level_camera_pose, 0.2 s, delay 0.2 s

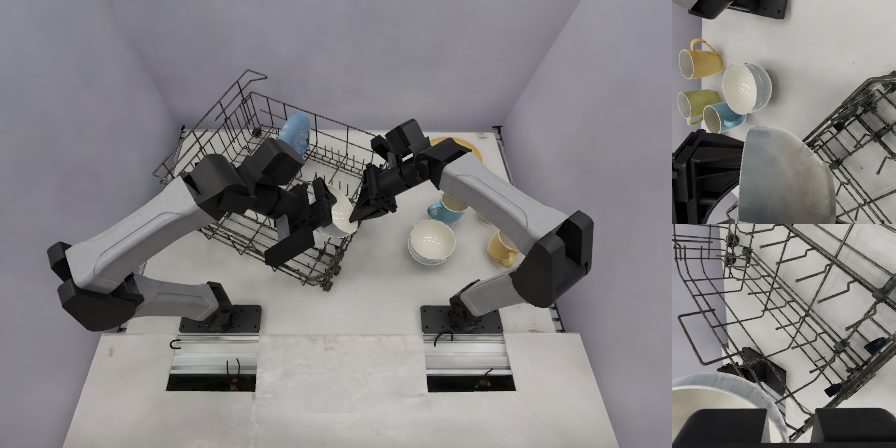R 40 627 363, -75 66 -4, 66 75 4, 3. L -37 573 361, 61 78 9, -76 62 -18, 74. Camera 855, 0 87 49, 100 0 0
R510657341425566496566575504003 L491643340561578509424562482074

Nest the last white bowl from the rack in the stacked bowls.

R516655341428569498569572509000 L482634338561579509423562482074
